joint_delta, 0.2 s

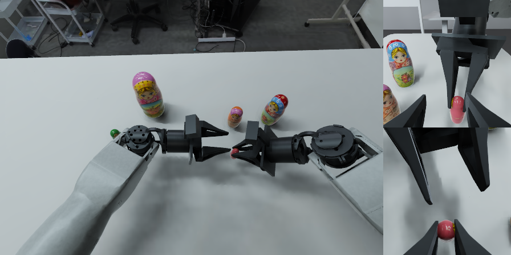R joints 8 -38 21 108 -1 -22 53, 415 -115 77, 19 74 -64, 96 -27 -2, 17. L joints 1 18 -29 -89 11 -6 62, 431 -81 111, 0 -100 -10, -100 0 -2, 43. Camera 254 -10 559, 44 3 -90, -1 -100 -3

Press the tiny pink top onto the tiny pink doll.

R447559549487529467482486 L476561540478535499542501
